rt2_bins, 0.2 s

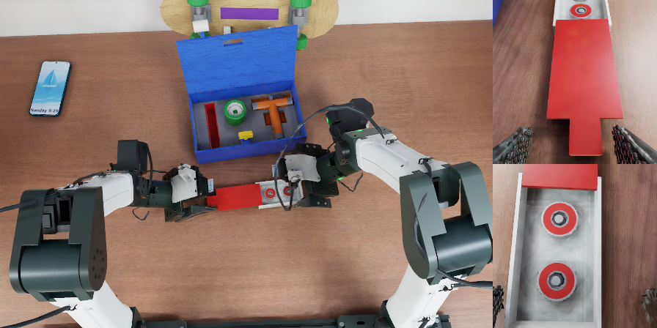R 313 -88 23, -2 58 -82, 99 10 5, 90. L 291 109 25, 9 -81 -58, -100 -10 -2, 54. Camera 23 20 891, 37 0 -93, -3 -100 -1

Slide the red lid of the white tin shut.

0 127 128 127 128 129 128 1 127 128 127 128 129 129 103
